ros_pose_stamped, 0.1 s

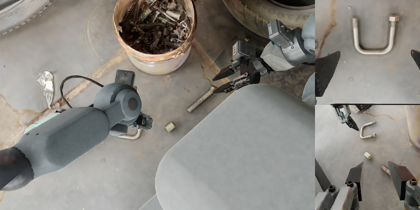R 184 -208 179, 29 70 -65, 67 -63 -39, 35. L 274 17 72, -1 0 -100, -76 -65 0, 91. Camera 95 66 1445, 12 -10 -99, -67 -75 0
right_pose: {position: {x: 0.1838, y: -0.2084, z: 0.1791}, orientation: {x: -0.862, y: -0.290, z: -0.272, w: 0.315}}
right_gripper: {position: 0.0352}
left_pose: {position: {x: 0.2737, y: 0.0165, z: 0.0716}, orientation: {x: -0.907, y: 0.421, z: 0.004, w: 0.000}}
left_gripper: {position: 0.0914}

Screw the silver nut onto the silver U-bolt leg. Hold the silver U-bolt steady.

right_pose: {position: {x: 0.1837, y: -0.2081, z: 0.1791}, orientation: {x: -0.862, y: -0.290, z: -0.272, w: 0.315}}
right_gripper: {position: 0.0355}
left_pose: {position: {x: 0.2721, y: 0.0153, z: 0.0828}, orientation: {x: -0.905, y: 0.425, z: 0.002, w: -0.002}}
left_gripper: {position: 0.0917}
